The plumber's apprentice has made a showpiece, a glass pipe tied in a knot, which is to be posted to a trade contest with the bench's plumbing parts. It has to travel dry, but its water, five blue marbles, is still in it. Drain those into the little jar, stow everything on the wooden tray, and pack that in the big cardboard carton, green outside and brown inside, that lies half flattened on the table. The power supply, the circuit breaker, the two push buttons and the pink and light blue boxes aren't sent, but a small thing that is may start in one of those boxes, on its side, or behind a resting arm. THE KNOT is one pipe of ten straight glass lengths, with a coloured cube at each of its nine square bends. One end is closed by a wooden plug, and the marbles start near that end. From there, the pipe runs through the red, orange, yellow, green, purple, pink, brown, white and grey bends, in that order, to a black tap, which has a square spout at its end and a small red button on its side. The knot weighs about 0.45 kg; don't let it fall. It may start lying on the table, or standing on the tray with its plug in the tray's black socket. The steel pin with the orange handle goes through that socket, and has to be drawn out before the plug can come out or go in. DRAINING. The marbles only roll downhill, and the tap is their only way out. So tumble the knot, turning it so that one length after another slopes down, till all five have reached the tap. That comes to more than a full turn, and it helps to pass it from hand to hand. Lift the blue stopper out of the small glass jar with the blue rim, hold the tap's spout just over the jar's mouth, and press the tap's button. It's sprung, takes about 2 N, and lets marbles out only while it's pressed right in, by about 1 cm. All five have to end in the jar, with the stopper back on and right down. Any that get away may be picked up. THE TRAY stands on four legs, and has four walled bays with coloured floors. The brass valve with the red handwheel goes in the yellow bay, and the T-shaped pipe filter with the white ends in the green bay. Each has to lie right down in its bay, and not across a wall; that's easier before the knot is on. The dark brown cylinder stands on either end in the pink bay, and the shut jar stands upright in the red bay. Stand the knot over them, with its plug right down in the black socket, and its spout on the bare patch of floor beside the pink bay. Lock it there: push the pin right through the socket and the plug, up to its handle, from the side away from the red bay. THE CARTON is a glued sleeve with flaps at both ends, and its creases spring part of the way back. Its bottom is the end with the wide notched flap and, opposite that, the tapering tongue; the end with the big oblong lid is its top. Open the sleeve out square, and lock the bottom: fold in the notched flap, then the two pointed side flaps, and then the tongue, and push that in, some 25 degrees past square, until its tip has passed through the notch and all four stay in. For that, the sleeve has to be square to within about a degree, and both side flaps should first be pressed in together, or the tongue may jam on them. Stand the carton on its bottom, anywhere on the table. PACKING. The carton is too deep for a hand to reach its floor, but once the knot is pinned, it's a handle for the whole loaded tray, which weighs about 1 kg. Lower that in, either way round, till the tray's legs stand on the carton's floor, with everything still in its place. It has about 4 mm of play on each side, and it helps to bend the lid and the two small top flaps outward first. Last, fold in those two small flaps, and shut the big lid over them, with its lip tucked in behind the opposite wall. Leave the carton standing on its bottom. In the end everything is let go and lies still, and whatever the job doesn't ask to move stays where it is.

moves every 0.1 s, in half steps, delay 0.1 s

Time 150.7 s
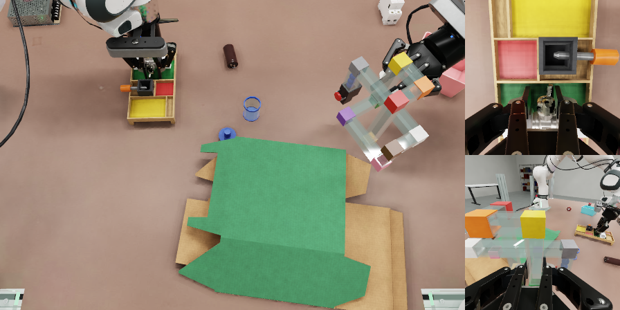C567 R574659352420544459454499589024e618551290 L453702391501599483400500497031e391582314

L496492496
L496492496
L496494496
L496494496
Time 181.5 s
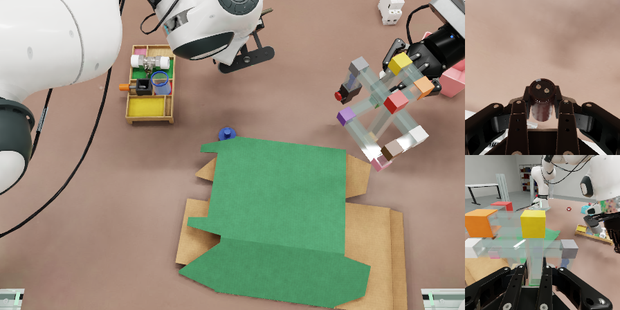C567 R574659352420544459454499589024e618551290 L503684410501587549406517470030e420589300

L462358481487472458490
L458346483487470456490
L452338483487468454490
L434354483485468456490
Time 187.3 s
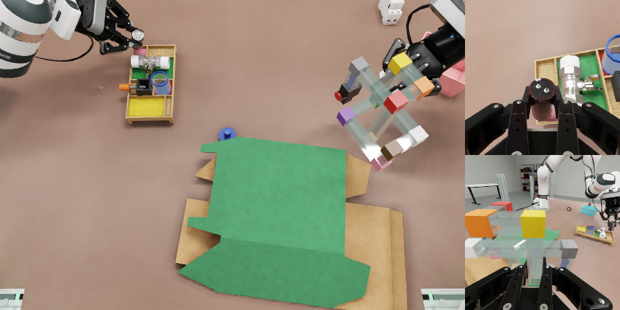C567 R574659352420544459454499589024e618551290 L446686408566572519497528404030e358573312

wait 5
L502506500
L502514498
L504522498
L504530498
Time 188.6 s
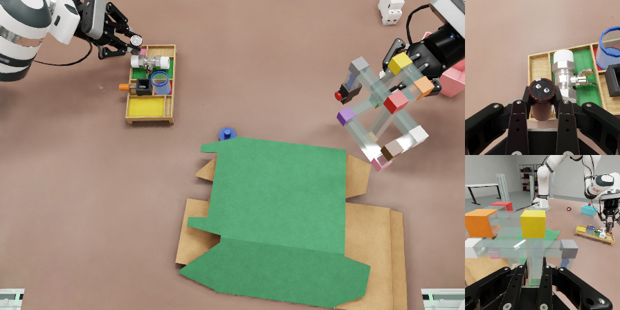C567 R574659352420544459454499589024e618551290 L445689405566573517497526403030e358573312

L516520510
L518520510
L520520506
L522520502
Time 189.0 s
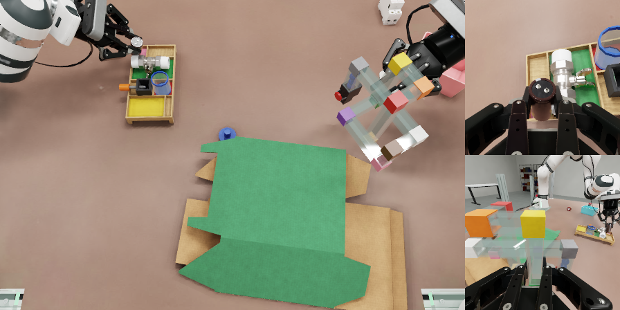C567 R574659352420544459454499589024e618551290 L445690405566573517497525403030e358574312

L520520504500498494490
L518520506494498488490
L514520510486498480490
L512520512479500472490
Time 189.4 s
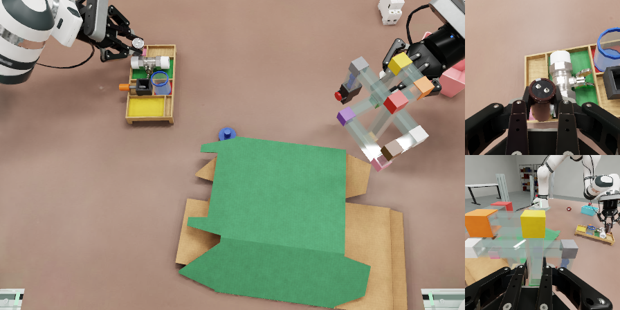C567 R574659352420544459454499589024e618551290 L445690404567573516498524403030e357574312

L510520518475500465490
L507522524471498461490
L507522528471496461490
L509524530471496463490
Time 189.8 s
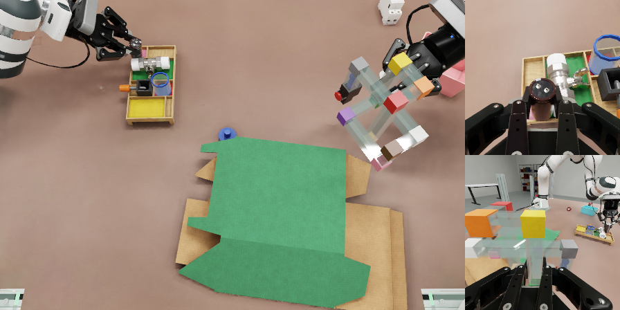C567 R574659352420544459454499589024e618551290 L444690404576564506499511401030e353579314

L509526530477496469490
L511526530482494478490
L511526528490494484490
L513526526494494490490
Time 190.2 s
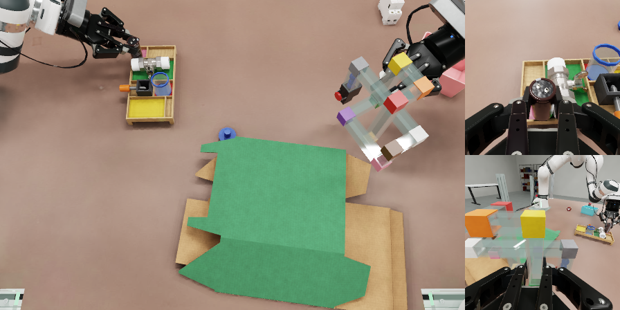C567 R574659352420544459454499589024e618551290 L443690405583556500499501400030e349584316

L513526524498494494490
L514526522498494494490
L514526522500496496490
L514526522500496496490
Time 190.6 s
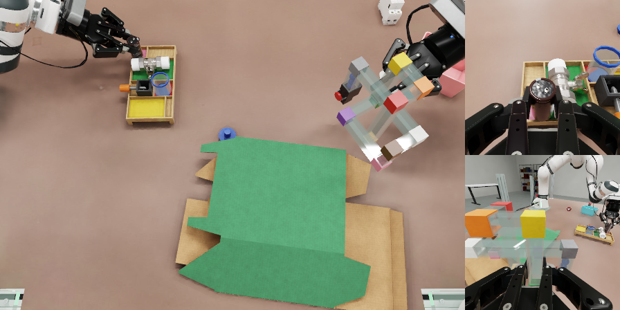C567 R574659352420544459454499589024e618551290 L444690406584555500500500400030e349586317

L512526518
L508526512
L504526506
L502526502
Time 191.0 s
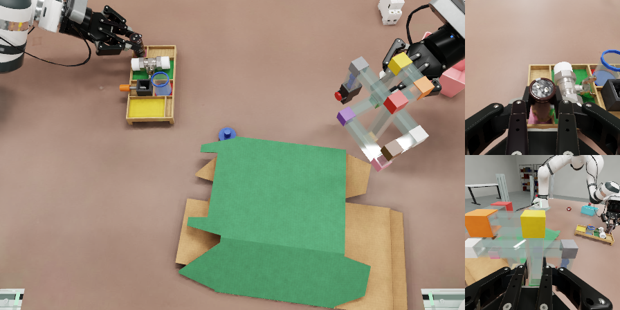C567 R574659352420544459454499589024e618551290 L445691408585553502502500400030e349589318

L502520498
L500506498
L496502496
L496502496
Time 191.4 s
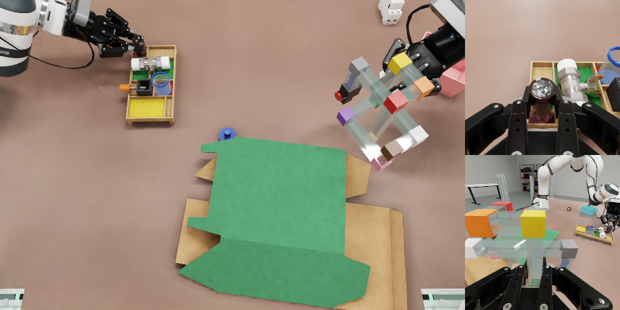C567 R574659352420544459454499589024e618551290 L446693409585553502503500400030e349590319

L496502496
L496502496
L496502496
L496502496
L496502496
L496502496
L496502496
L496502496500502502515
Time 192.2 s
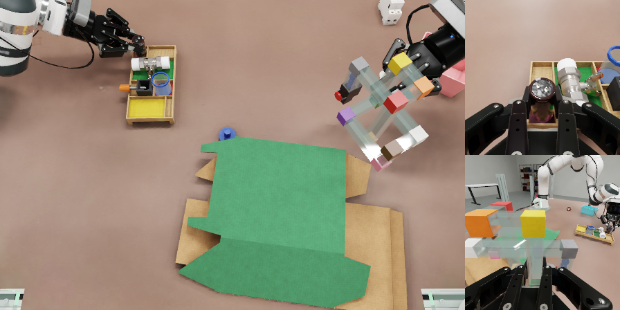C567 R574659352420544459454499589024e618551290 L446693409585553502502500400030e349591319

L496502496500502502515
L496502496500502502515
L496502496500500502510
L498496498
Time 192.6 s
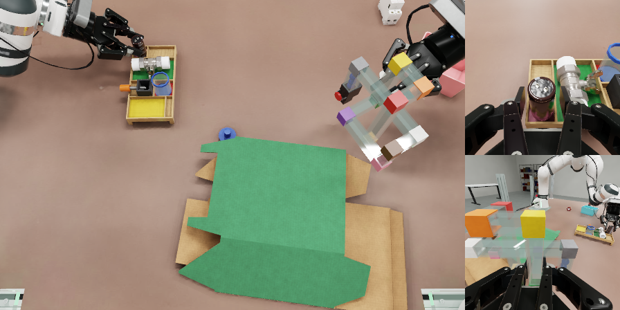C567 R574659352420544459454499589024e618551290 L445694408584553502502500400045e349591319

L498494496
L498494496
L498494496
L498494496
L498494496
L498494496
L498494496
L498494496
L490486496
L480480496
L462460493
L446442489
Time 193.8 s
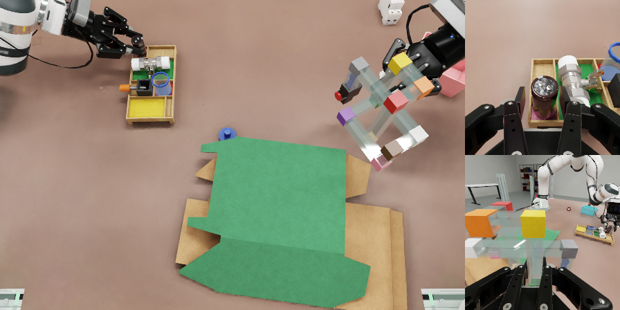C567 R574659352420544459454499589024e618551290 L444693410584554503502501400045e348589318

L431418474
L419402460496502502500
L407400438494502508500
L400404420494500512500
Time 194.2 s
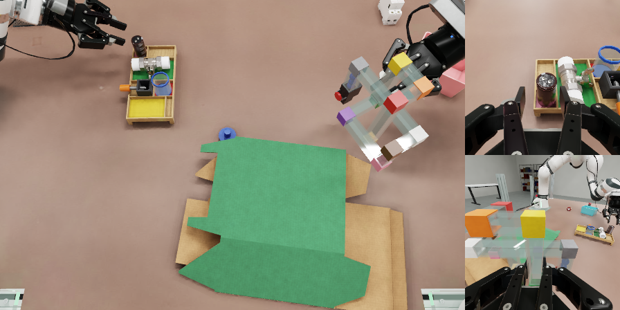C567 R574659352420544459454499589024e618551290 L433681409584555503502502400045e344580312

L406426412494500514500
L412446408494500514500
L420460412494498512500
L426472416496498510528
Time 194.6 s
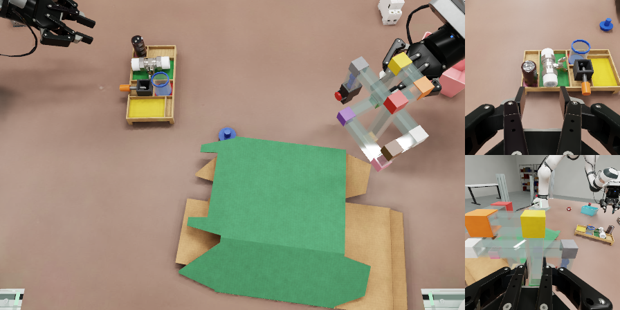C567 R574659352420544459454499589024e618551290 L419673398579561502502501400045e341566301

L430478422496498508528
L430480424498498506528
L451480445500500502515
L449480445502500502500
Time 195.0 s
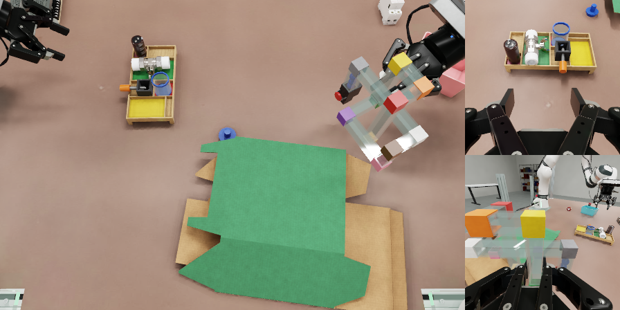C567 R574659352420544459454499589024e618551290 L407672388575566502504498400073e341558292

L447480445504502502500
L439480439504502504500
L453478451
L451478449504500504500
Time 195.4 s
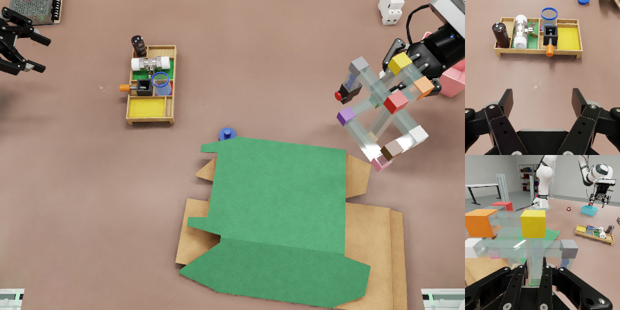C567 R574659352420544459454499589024e618551290 L398673381572569501504498400073e342553286

L449476447504500504500
L441476441504502504500
L455476451
L451476451504502504500
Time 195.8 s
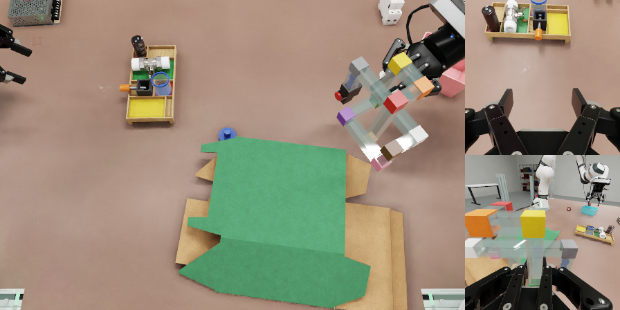C567 R574659352420544459454499589024e618551290 L389673373569572501505497400073e344549280

L449478449504502504500
L441478445506502506500
L455478455506502504500
L449478453506500504500
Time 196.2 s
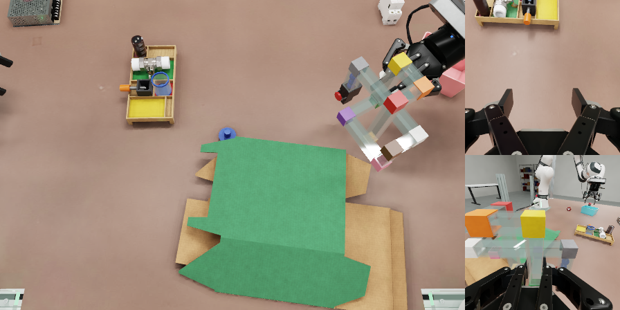C567 R574659352420544459454499589024e618551290 L380673366566575501505497400073e347545275

L447478451506500504500
L439478445506502506500
L453476459506502504500
L451476457506502504500
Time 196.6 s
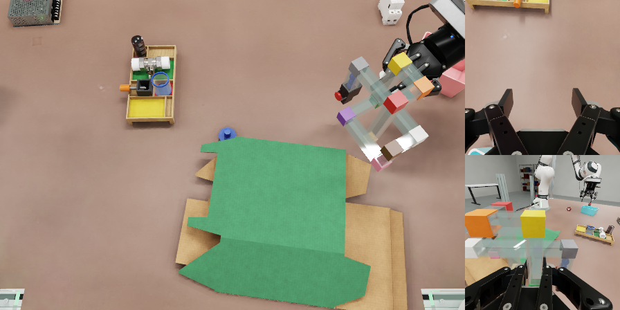C567 R574659352420544459454499589024e618551290 L371673358563578501506497400073e352542270

L449476455506502504500
L439478447506502506500
L453478457506504504500
L449478455506504506500
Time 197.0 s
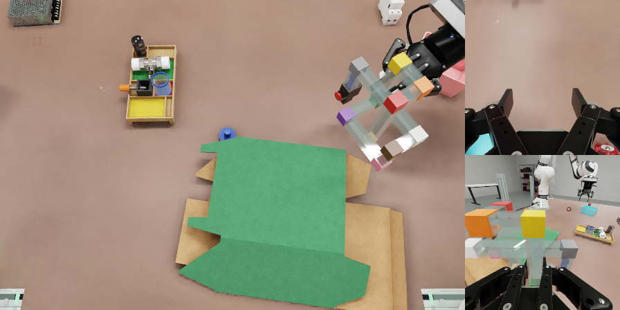C567 R574659352420544459454499589024e618551290 L362673352560580503508497400073e356540266

L447480451504506506500
L437480445504506508500
L451482455504506506500
L447482451504506506500
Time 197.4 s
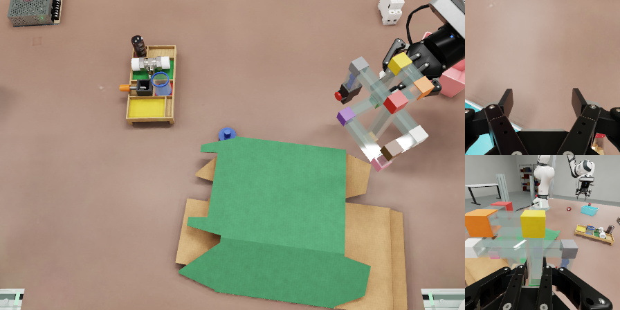C567 R574659352420544459454499589024e618551290 L353672345556582503509498400073e360539263

L443484449504508508500
L433484441504508508500
L449482453504508506500
L449490453504506506500
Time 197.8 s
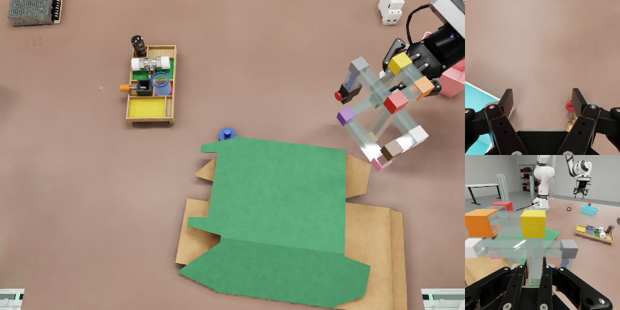C567 R574659352420544459454499589024e618551290 L344673338553585504510498400073e362538260

L447498451504508508500
L439504445502508510500
L433518445504506510500
L433530447504506512500
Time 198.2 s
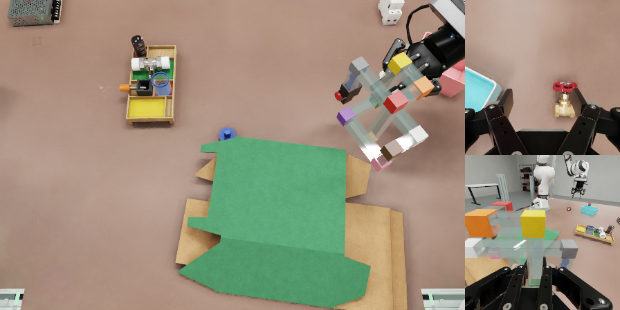C567 R574659352420544459454499589024e618551290 L335674330549587503510498401073e362538259

L437538451504506512500
L453546461504506508500
L467548473504506506500
L478548484504508502500
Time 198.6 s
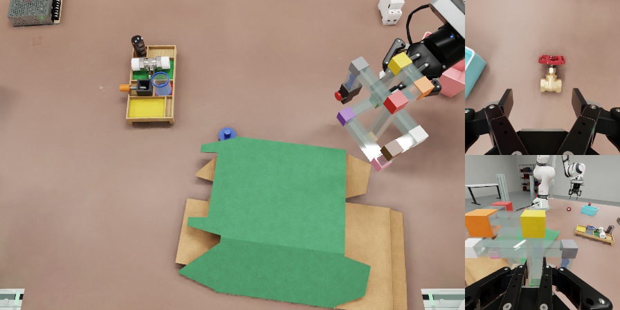C567 R574659352420544459454499589024e618551290 L327680322543590503511498401073e360538258

L484544492504508500500
L488534498504508498500
L492530502504508496500
L496526504504508496500
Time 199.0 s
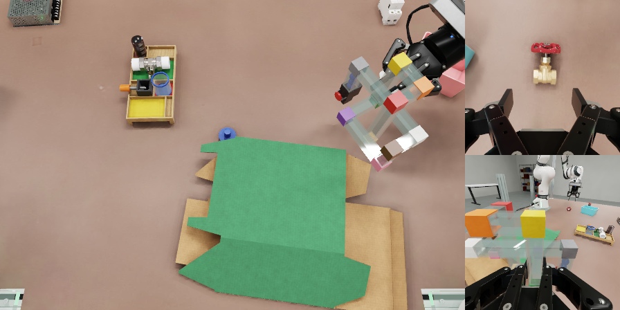C567 R574659352420544459454499589024e618551290 L325686320541591503511498401073e357538259

L498524504504508496500
L500524504504506498500
L500524504504506498500
L500526504504506498500
